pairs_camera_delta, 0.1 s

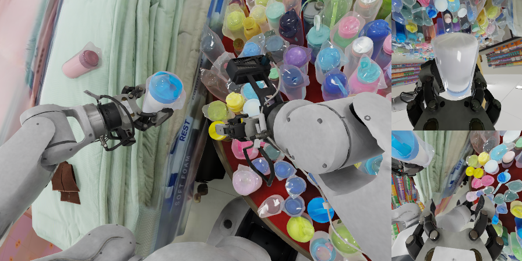R 92 -15 513, -31 -8 95, 93 -22 29, 99. L -82 -75 588, 81 -33 47, -47 -86 20, 68. Camera 977, -44 -16 -88

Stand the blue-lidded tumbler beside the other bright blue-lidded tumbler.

R: position x=+2 y=-7 z=-17 rotation rx=+1.9 ry=-2.9 rz=-1.5 grip=+1 | L: position x=+28 y=+5 z=-2 rotation rx=+8.9 ry=-1.3 rz=+4.8 grip=-20
